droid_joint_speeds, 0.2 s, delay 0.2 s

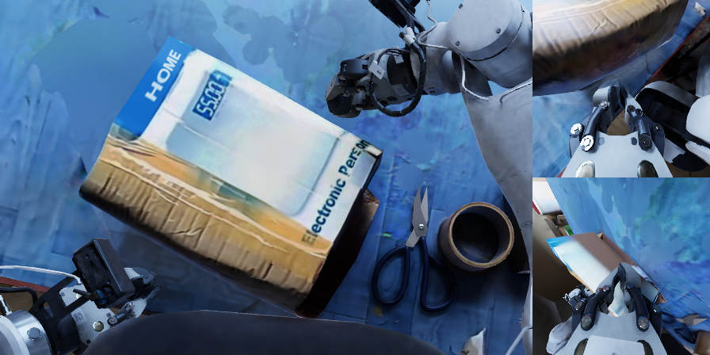R joints -29 -71 50 -54 -4 22 79, 528 -73 80, 2 69 -72, -13 -72 -69, 0. L joints 123 -61 -92 -133 68 -37 -31, 264 138 80, 49 -68 -55, -81 -58 0, 0. Camera 171 -11 965, 26 2 -97, 6 -100 0

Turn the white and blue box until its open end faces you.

[0.13, 0.09, -0.39, 0.10, 0.48, -0.01, -0.17, 1.00, -0.03, 0.07, 0.04, 0.06, 0.01, 0.00, 0.10, 1.00]
